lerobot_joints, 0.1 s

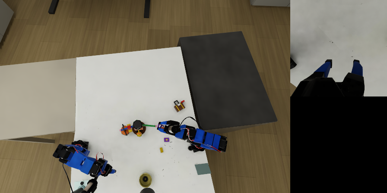R joints 37 -65 66 33 102, 78 -117 127, 35 77 -53, 94 -33 12, 20. L joints 21 -15 18 85 -4, -85 148 93, -2 -3 -100, -57 -82 4, 45. Camera -25 -43 894, 33 -1 -94, -8 -100 -1
{"right_j1.pos": 36.6, "right_j2.pos": -65.4, "right_j3.pos": 65.5, "right_j4.pos": 32.7, "right_j5.pos": 102.1, "right_grip.pos": 18, "left_j1.pos": 20.9, "left_j2.pos": -15.0, "left_j3.pos": 17.6, "left_j4.pos": 84.9, "left_j5.pos": -4.4, "left_grip.pos": 39}

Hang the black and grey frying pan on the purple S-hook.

{"right_j1.pos": 35.1, "right_j2.pos": -56.8, "right_j3.pos": 61.1, "right_j4.pos": 30.3, "right_j5.pos": 103.7, "right_grip.pos": 9, "left_j1.pos": 20.9, "left_j2.pos": -15.0, "left_j3.pos": 17.6, "left_j4.pos": 84.9, "left_j5.pos": -4.4, "left_grip.pos": 40}
